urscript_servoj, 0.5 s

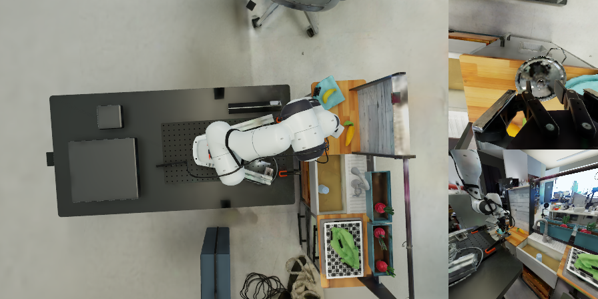R joints 18 46 -1 -130 9 182 -2, 487 125 73, 9 1 -100, -17 99 0, 39. Camera 12 62 2009, -1 -3 -100, 100 -1 -1
servoj([0.3080, 0.8009, -0.0239, -2.2718, 0.1609, 3.1845, -0.0374])
rq_move(137)

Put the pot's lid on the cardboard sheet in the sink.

servoj([0.2924, 0.8784, -0.0096, -2.2032, 0.1575, 3.1985, -0.0406])
rq_move(139)
